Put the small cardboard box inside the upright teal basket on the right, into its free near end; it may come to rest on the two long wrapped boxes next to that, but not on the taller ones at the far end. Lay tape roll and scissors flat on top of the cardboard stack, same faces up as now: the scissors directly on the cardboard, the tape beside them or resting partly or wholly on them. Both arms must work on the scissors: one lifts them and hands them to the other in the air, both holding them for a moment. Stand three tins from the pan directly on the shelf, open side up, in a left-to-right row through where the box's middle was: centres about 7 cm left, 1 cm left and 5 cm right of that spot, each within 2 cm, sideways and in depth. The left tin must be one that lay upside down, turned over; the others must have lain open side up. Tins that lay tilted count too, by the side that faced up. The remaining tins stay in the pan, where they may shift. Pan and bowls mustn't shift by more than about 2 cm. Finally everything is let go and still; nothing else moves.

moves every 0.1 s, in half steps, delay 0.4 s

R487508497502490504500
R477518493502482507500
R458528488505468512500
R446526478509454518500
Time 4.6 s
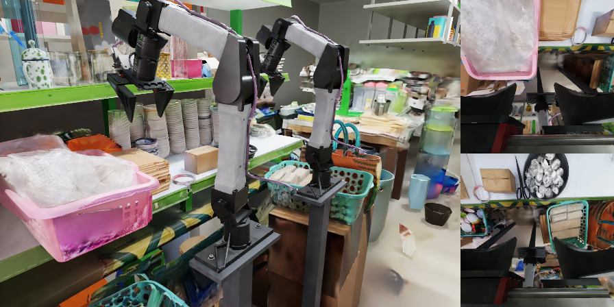C517 R533533552465588532568500573087 L443536448467589531566499575087

R438524471509446521500
R436526470509442521500
R434530470509442521500
R432532469508440522500
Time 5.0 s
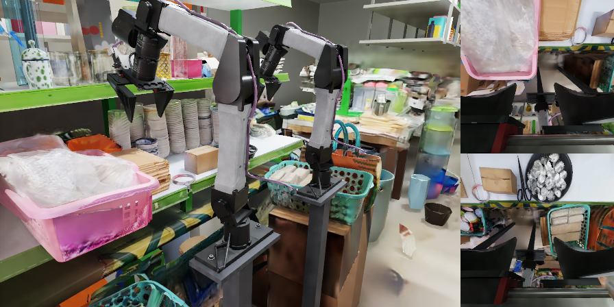C517 R529539554461587530563501578087 L443536448467589531566499575087

R432532469508440522500
R429534469508438522500
R429534469508438522500
R429538469506438521500
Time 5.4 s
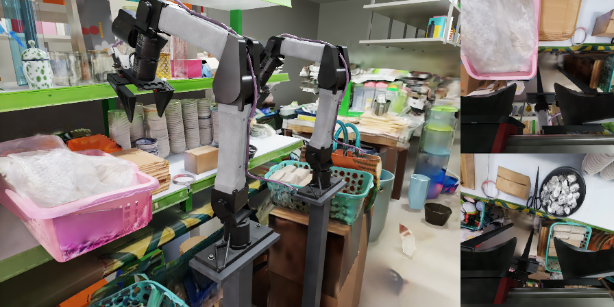C517 R520547553448582522541502591087 L443536448467589531566499575087

R428542470506438521500
R428544470505438522500
R429540469505438522500
R431540467505440522500
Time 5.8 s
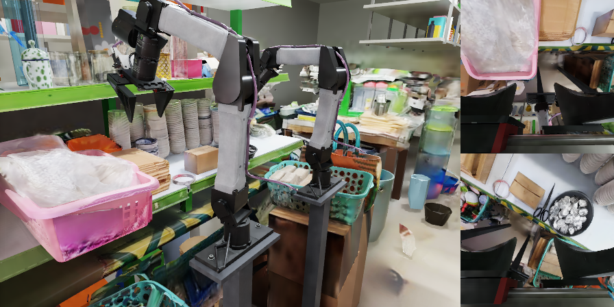C517 R510554551436576510515500599087 L443536448467589531566499575087

R429536469506440524500
R428532470508440525500
R428528473509440526500
R426522476509440529500
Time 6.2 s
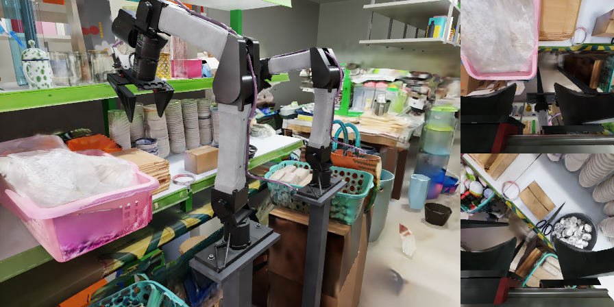C517 R499562549429570494488497599087 L443536448467589531566499575087

R424516478509442529500
R426504482511446530500
R436494483509454529500
R448490484509460526500
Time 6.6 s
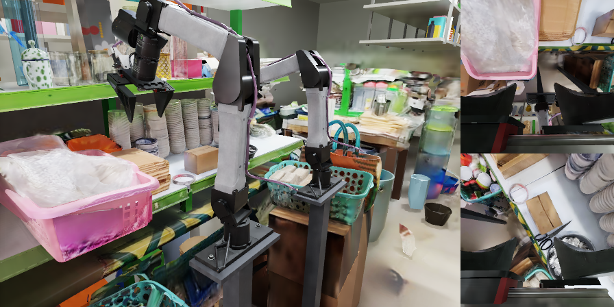C517 R490571547428566476463494593087 L443536448467589531566499575087

R455490485506466524500
R458490488505470522500
R462488486504474519500
R465486489503478518500
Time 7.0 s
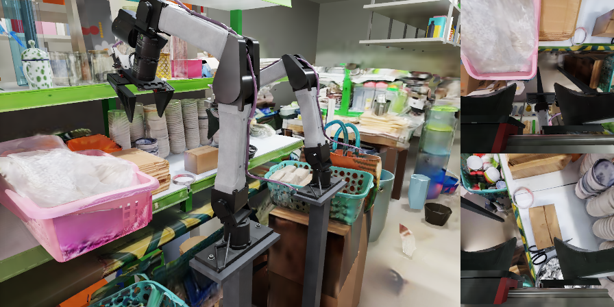C517 R482577545431561462444487582087 L443536448467589531566499575087

R466486487503480518500
R469486490503482515500
R478486492501486511500
R483484496499492510500
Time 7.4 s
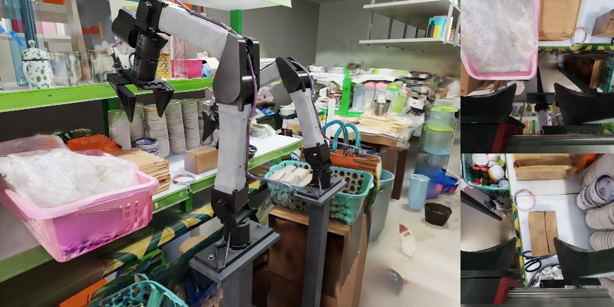C517 R478580545433559455435483574087 L443536448467589531566499575087

R484482497499494510500
R485482496499496510500
R485482496499496510500
R485482496498496509500
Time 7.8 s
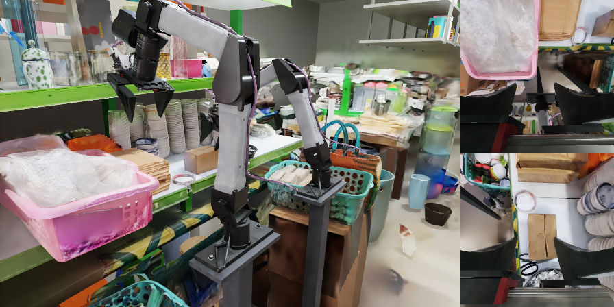C517 R476581544434558452431480570087 L443536448467589531566499575087

R487482494498496509500
R487482494498496509500
R487482494498496509500
R487482494498496509500
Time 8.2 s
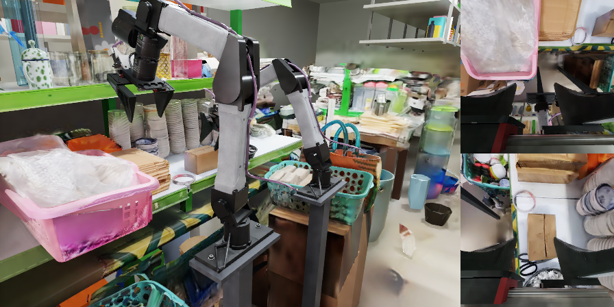C517 R476581544434558452431480570087 L443536448467589531566499575087

R487482494498496509500
R488484495499496507500
R490486497500496506500
R491490498
R493494499
R494496498
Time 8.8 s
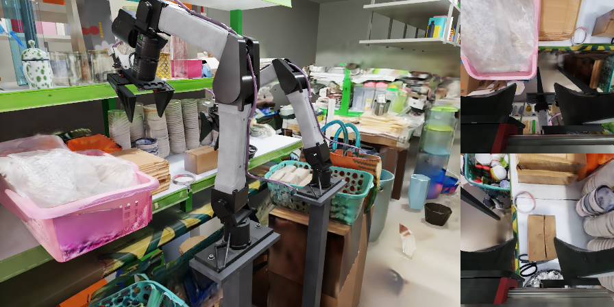C517 R476580544434557451431479570087 L443536448467589531566499575087

R494496498
R497498497
R496498499
R496498499
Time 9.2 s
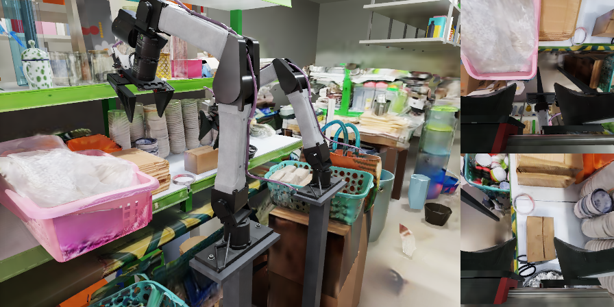C517 R475579544433556451431478569087 L443536448467589531566499575087

R496498499
R497498497
R496498499
hold
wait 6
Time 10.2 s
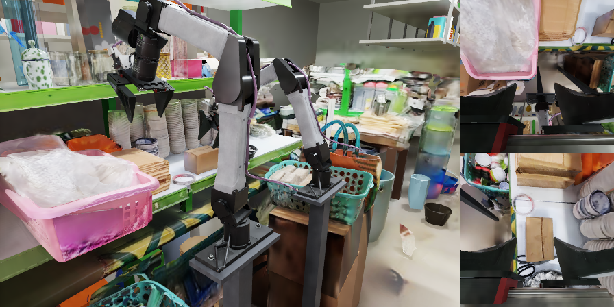C517 R474578544433555451431477569087 L443536448467589531566499575087

hold
R497514503
R495530506500500503500
R487540515
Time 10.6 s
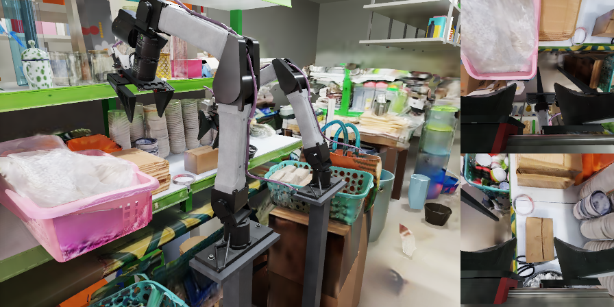C517 R474579544433555450431477568087 L443536448467589531566499575087

R487548518500498503500
R489550519495500496500
R485540524495500493500
R488528524491502489500
R494526519489502488500
R501528514489502488500
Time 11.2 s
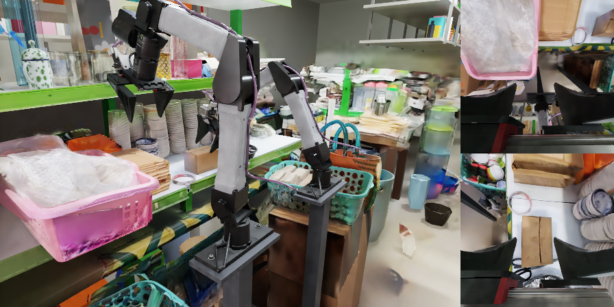C517 R471584546433554450430476568087 L443536448467589531566499575087

R501524511491502489500
R501516511491502492500
R501516511491502492500
R502518510491502492500
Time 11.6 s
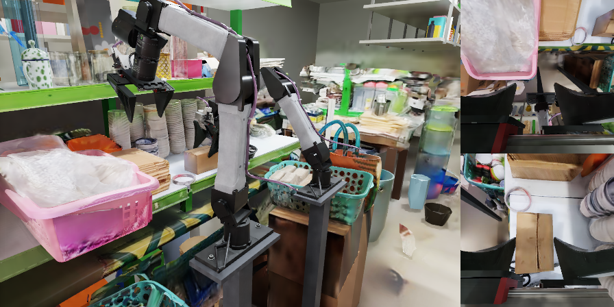C517 R469590547437556446428485568087 L443536448467589531566499575087

R502516510492502494500
R501510508
R499504507501502498500
R500500506
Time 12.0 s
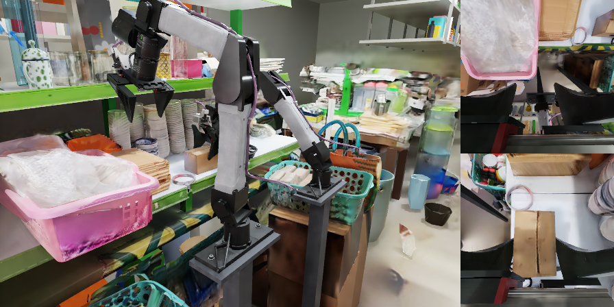C517 R469593547441556442428494569087 L443536448467589531566499575087

R504500508
R505500510
R504500511
R505500510
